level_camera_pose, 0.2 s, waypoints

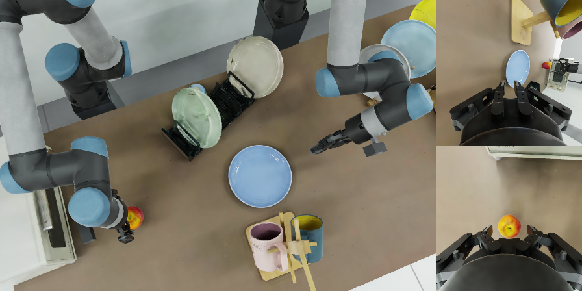R -263 991 67, 0 100 0, -40 0 92, 85. L 295 957 260, -65 73 -23, -68 -69 -25, 22. Camera 1078, 0 96 27, 100 0 0
R434748267500600500460500592085 L574739315435573477432431475022

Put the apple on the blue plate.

R435751267500600500460500592085 L574739315435573478432431474022
